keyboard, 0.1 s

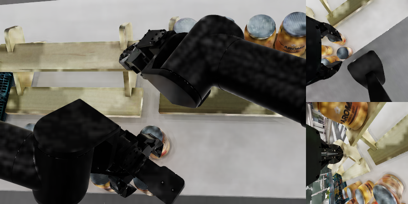R -194 700 397, -55 71 44, -63 0 -78, 0. L -165 751 135, 2 100 -2, -60 0 -80, 82. Camera 853, -18 92 36, 98 19 0

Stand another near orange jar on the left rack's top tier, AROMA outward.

R> f2 L> a1 i1
